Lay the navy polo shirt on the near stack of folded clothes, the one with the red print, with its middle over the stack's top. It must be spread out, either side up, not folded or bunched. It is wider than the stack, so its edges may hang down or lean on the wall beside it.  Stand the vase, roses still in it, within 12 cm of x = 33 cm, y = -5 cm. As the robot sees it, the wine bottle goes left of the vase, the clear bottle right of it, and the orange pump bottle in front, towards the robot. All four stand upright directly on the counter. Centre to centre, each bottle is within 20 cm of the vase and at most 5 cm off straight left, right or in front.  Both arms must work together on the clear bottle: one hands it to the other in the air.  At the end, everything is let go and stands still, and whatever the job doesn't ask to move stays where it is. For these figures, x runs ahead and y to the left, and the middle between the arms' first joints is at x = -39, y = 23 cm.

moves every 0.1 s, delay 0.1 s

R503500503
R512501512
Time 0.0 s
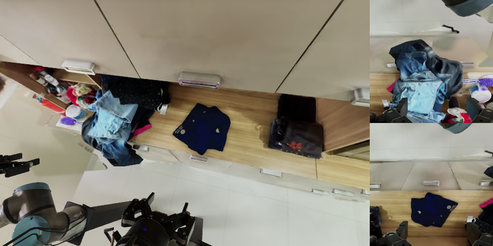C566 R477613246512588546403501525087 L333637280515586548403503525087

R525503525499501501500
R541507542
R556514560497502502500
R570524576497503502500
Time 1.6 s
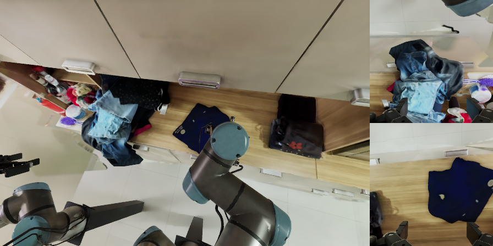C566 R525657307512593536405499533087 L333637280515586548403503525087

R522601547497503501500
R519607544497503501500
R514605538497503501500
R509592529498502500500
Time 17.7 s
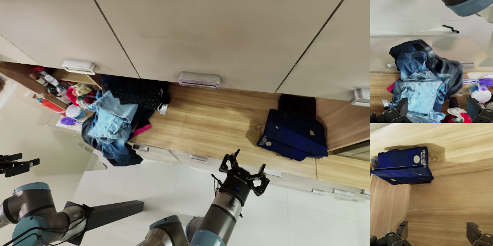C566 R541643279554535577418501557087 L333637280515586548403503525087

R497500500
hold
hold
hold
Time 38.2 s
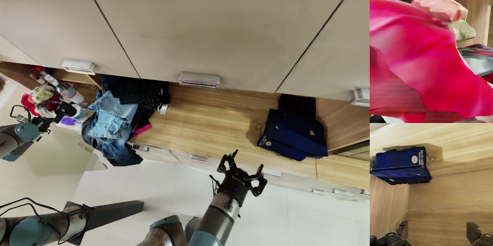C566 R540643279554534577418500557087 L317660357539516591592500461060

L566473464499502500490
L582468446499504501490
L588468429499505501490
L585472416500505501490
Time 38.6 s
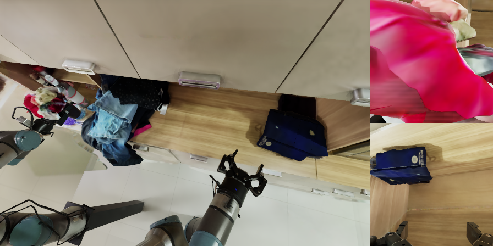C566 R540643279554534577418500557087 L336652346541517589591500458060

L573480410500505500490
L558489411500505500490
L541498419500505499490
L526503433501504499490
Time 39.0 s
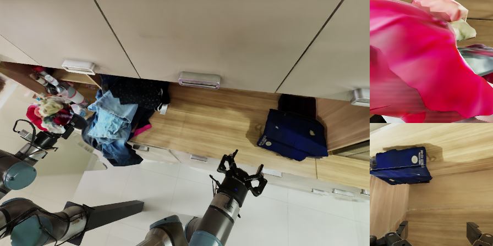C566 R540643279554534577418500557087 L351648327545517588589500455060

L515506451501503500490
L508505469
L504504482
L502502491
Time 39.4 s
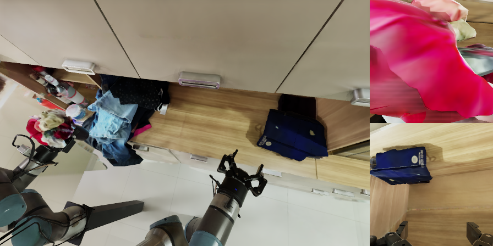C566 R540643279554534577418500557087 L355649316547516587588500453060

L501502496
L500501498
hold
hold
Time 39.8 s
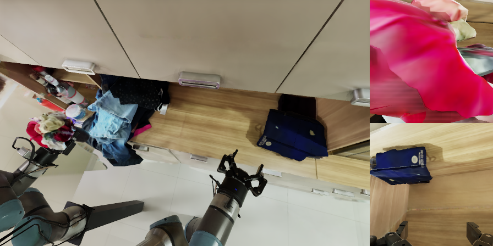C566 R540643279554534577418500557087 L355650315547516587588501452060

L503499502
L510494508500501500490
L522487516500502500490
L538479527500504499490
L556472538500505499490
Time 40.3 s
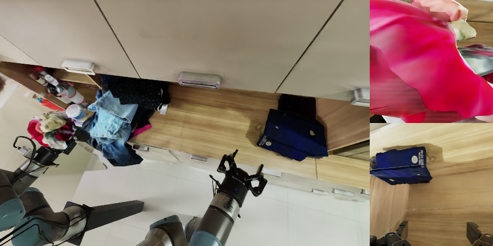C566 R540643279554534577418500557087 L359648318548516586587500451060

L574468548500507499490
L592467558500508499490
L610469566500509500490
L590478553500507500490
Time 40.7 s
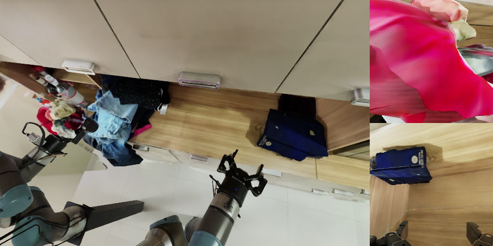C566 R540643279554534577418500557087 L379640331553517583584500446060

L603484557500508500490
L617492560500509500490
L596496548501507500490
L614504552501508500490
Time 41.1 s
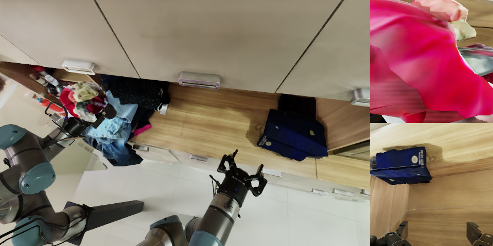C566 R540643279554534577418500557087 L401637343558517580581500441060

L629515554501509500490
L606514543501508499490
L623526544500509499490
L635539542500510499490
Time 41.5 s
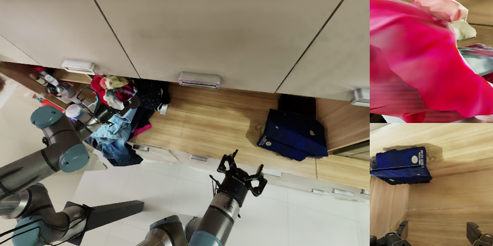C566 R540643279554534577418500557087 L431641355564516575576500435060

L609534533500508500490
L622547531500508500490
L629560527500509500490
L603550520500507500490
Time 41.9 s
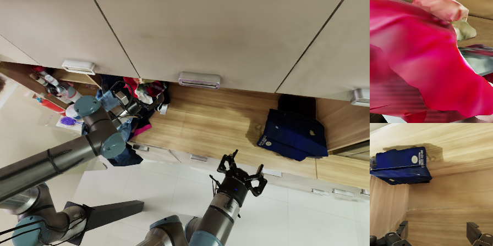C566 R540643279554534577418500557087 L460652364569517570571500430060

L611562516500508500490
L612571511501508500490
L589559507501506499490
L591567503501507499490
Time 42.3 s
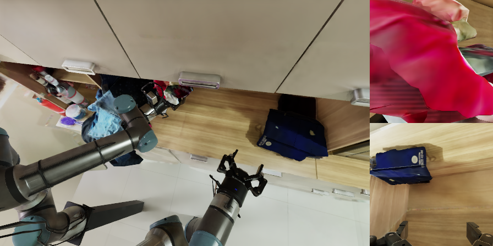C566 R540643279554534577418500557087 L483665367573517566567500426060

L588571500500507499490
L586574496500507500490
L579572494500507500490
L566563493500505500490
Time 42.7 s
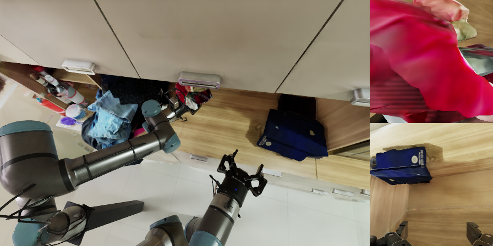C566 R540643279554534577418500557087 L506683366577516562563500422060

L548549494500504500490
L531532496
L517519498
L509510500
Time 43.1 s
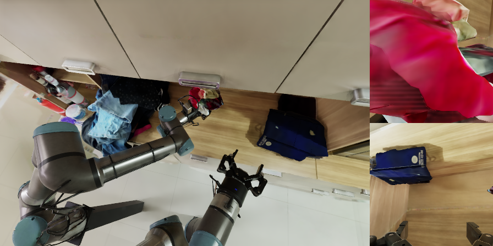C566 R540643279554534577418500557087 L515693365578517560561500420060

L504505501
L502502501
L501501501
hold
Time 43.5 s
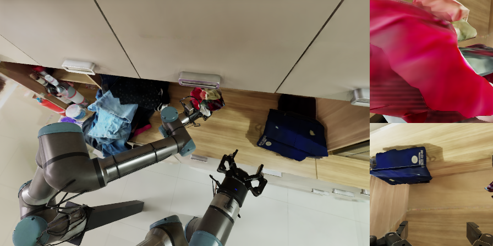C566 R540643279554534577418500557087 L516694365579516559560500420060

hold
L500504501
L500507501
L499508501
L499507501
L499505500500500500528
L499503500500500500528
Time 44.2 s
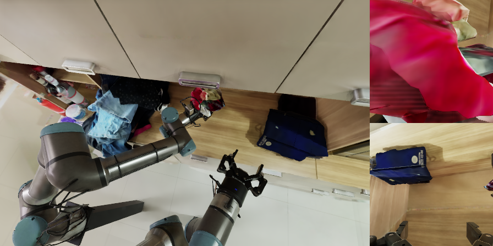C566 R540643279554534577418500557087 L516695365579516559560500420060

L499502500500500500528
L499502500500500500528
L499502500500500500525
L499503499500500500510
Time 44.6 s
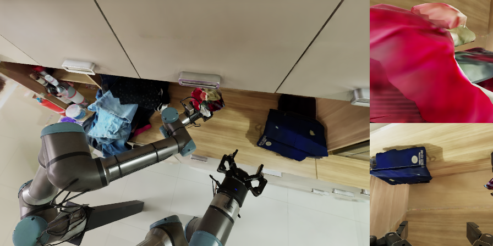C566 R540643279554534577418500557087 L516695365579516559560500420088

L499503499
L499502499
hold
hold
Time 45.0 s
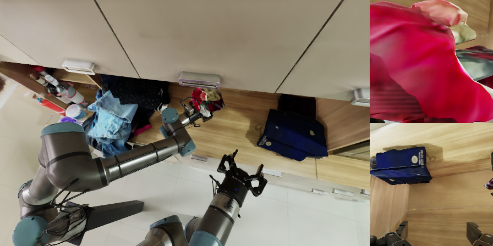C566 R540643279554534577418500557087 L515696365579516559560500420088

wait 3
L496498497
L491499493
L486498490
L486497489
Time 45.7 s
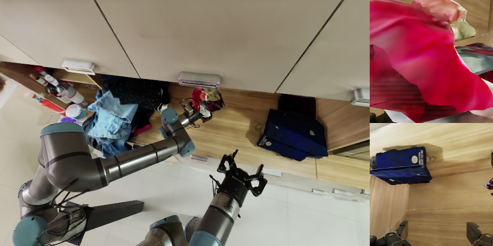C566 R540643279554534577418500557087 L514696364579516559560500420088

L484497488
L483497487
L482497486
L481497486
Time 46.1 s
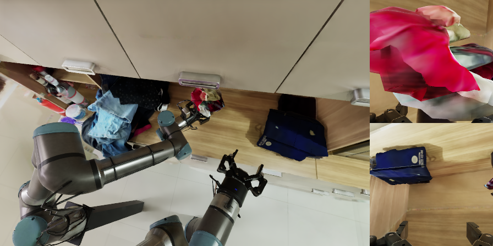C566 R540643279554534577418500557087 L510696361579516559560500420088

L480497486
L480497485
L480497485
L481496485500500500491
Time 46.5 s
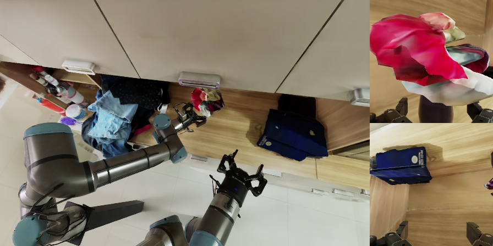C566 R540643279554534577418500557087 L505696357579516559560500420088

L481496486500500500491
L482495486500500500491
L483494487
L484494488
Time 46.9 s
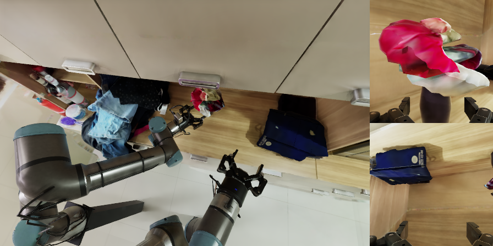C566 R540643279554534577418500557087 L501696354579516559560500420079

L486494489
L487495491
L489495492
L490495492
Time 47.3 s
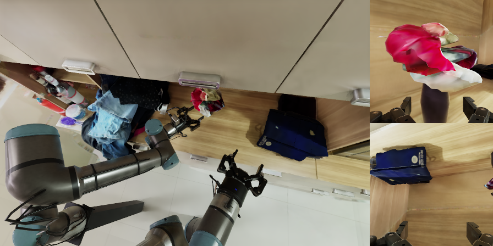C566 R540643279554534577418500557087 L498695352579516559560500420079

L491496493
L493496494
L493491494500500500476
L492486494500500500476
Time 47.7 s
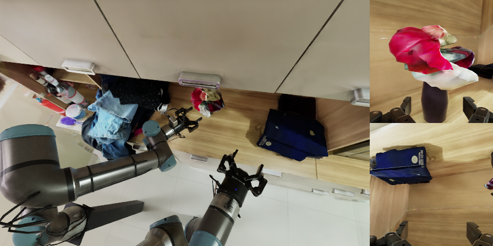C566 R540643279554534577418500557087 L496694350579516559560500420079

L492482494500500500476
L492482494
L494486496500500500486
L496490497
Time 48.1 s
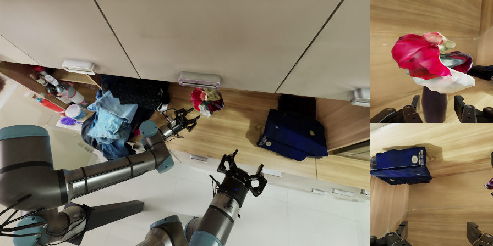C566 R540643279554534577418500557087 L494691348579516559560500420055

L498494499
L499496499
L500498500
hold
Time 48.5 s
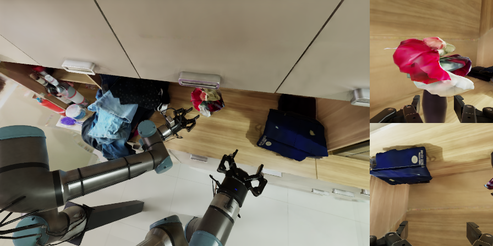C566 R540643279554534577418500557087 L493689348579516559560500420055

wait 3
L491495503
L467479511
L429457520
L386436524500499500500
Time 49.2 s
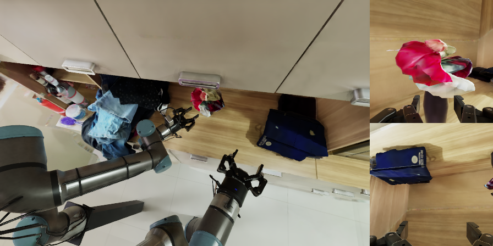C566 R540643279554534577418500557087 L486685350579516559560500420055

L399444520
L371435513500498501500
L402453506
L376446497
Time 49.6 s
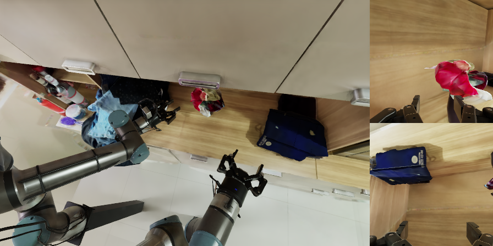C566 R540643279554534577418500557087 L462671354578516560561500421055

L405460495
L384456485
L375458474500499500500
L399467476
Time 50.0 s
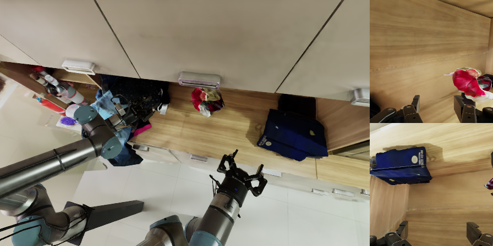C566 R540643279554534577418500557087 L432659352578517561562500421055

L403472471
L425480474
L448487481
L467493487
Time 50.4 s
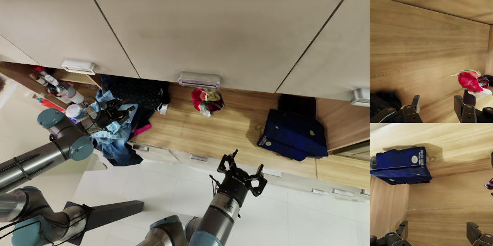C566 R540643279554534577418500557087 L414653346577516561562500422055

L482497492
L491499496
L496500498
L498501499
